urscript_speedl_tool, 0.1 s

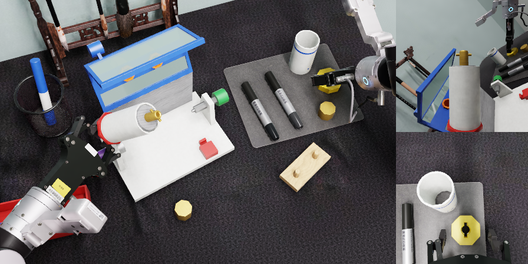R 270 795 559, -15 82 55, 96 0 27, 67. L -153 699 381, 50 7 86, 58 72 -40, 22. Camera 840, 0 88 48, 100 0 0

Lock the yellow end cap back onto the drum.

speedl(in_tool([-0.022, -0.002, 0.064, 0.00, 0.00, 0.00]), a=5) # right
rq_move(0) # right
speedl(in_tool([0.000, 0.000, 0.000, 0.00, 0.00, 0.00]), a=5) # left
rq_move(255) # left
